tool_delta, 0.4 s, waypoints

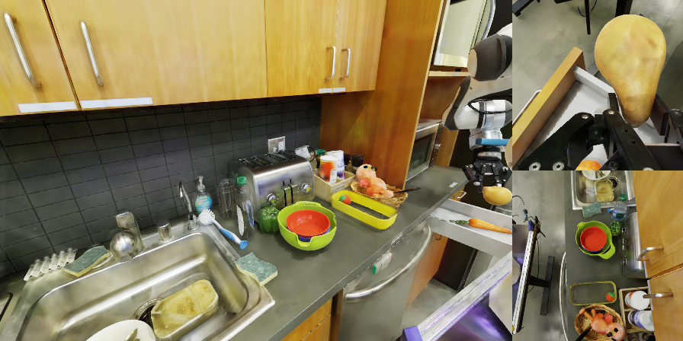R 844 386 697, -23 82 -52, -91 0 41, 35. Camera 630, -2 35 94, 100 6 0

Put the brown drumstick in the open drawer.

R439451532511510485465
